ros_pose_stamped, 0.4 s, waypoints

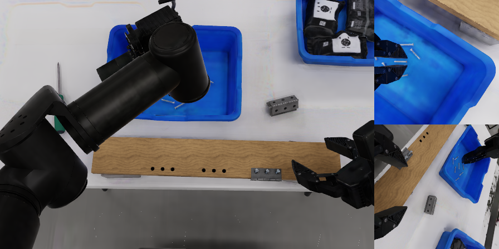R 322 -195 117, 50 43 -75, 58 -81 -8, 80. L 499 102 45, 1 -1 -100, 85 52 0, 13. Camera 152 5 854, 29 6 -95, 4 -100 -5
right_pose: {position: {x: 0.3221, y: -0.1953, z: 0.1172}, orientation: {x: -0.895, y: -0.269, z: -0.325, w: 0.144}}
right_gripper: {position: 0.0797}
left_pose: {position: {x: 0.4988, y: 0.1023, z: 0.0448}, orientation: {x: 0.489, y: 0.872, z: -0.004, w: 0.007}}
left_gripper: {position: 0.0132}

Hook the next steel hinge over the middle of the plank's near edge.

right_pose: {position: {x: 0.4456, y: -0.1704, z: 0.0755}, orientation: {x: -0.971, y: -0.144, z: -0.185, w: 0.034}}
right_gripper: {position: 0.0796}
left_pose: {position: {x: 0.4988, y: 0.1025, z: 0.0447}, orientation: {x: 0.489, y: 0.872, z: -0.005, w: 0.007}}
left_gripper: {position: 0.0137}
